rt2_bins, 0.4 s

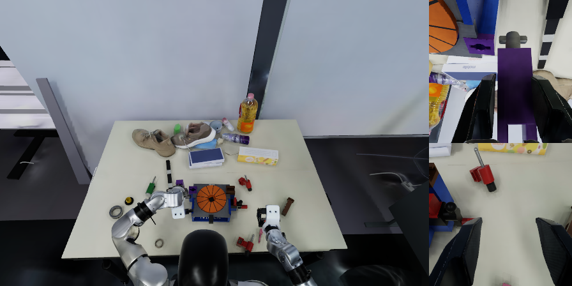R 316 -224 129, 89 9 -45, 10 -100 0, 47. L 362 127 147, 59 -1 -81, -10 99 -9, 28. Camera -84 -17 987, 66 2 -75, 7 -100 3

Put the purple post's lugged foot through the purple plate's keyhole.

0 128 128 128 128 128 128 110 143 108 130 138 115 123 255
